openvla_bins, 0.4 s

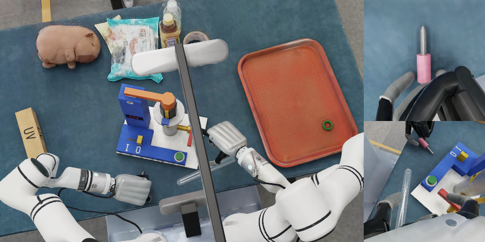R 64 88 1345, -63 42 65, -46 -88 11, 74, tips -1 80 140, -12 144 153, -14 79 83, -30 81 74, -49 81 77. L -139 216 1405, 1 29 96, 96 27 -9, 31, tips 4 92 123, 27 121 145, 27 71 84, 38 79 72, 51 86 60. Camera 1417, 0 -32 -95

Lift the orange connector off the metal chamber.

128 128 128 128 128 128 176 128 128 128 128 128 128 128 128 128 128 128 128 128 128 128 127 121 110 128 128 127 94 128 128 128 128 128 128 128 128 128 128 128 128 128 128 128
